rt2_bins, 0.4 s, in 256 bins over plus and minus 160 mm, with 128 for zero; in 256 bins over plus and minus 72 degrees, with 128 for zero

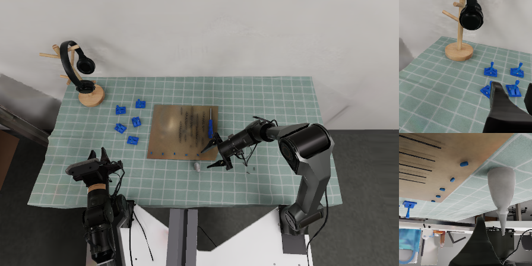R 196 -8 82, -27 74 -62, -92 -39 -7, 55. L 169 355 206, 90 31 -31, 32 -95 -2, 26. Camera -39 16 910, 38 1 -92, 3 -100 0

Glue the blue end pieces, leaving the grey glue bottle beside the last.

0 127 129 127 128 130 126 113 128 128 128 128 128 128 188
